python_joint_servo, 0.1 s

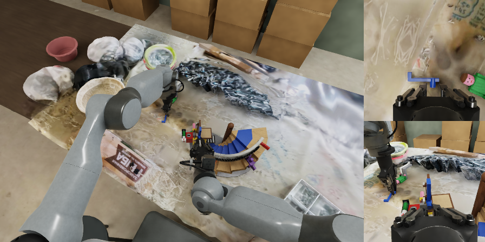R joints 24 60 -83 114 103 8 56, 544 77 136, 77 40 -50, 44 -90 -5, 12. L joints 144 79 -36 -35 94 -10 -59, 669 297 14, 2 2 -100, 95 30 3, 25. Camera 135 -39 949, 47 23 -85, 44 -90 0
right.servo_j([0.413, 1.048, -1.450, 1.990, 1.792, 0.143, 0.971])
right.gripper.move(0.012)
left.servo_j([2.512, 1.387, -0.632, -0.619, 1.644, -0.171, -1.024])
left.gripper.move(0.025)

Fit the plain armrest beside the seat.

right.gripper.move(0.000)
left.gripper.move(0.000)
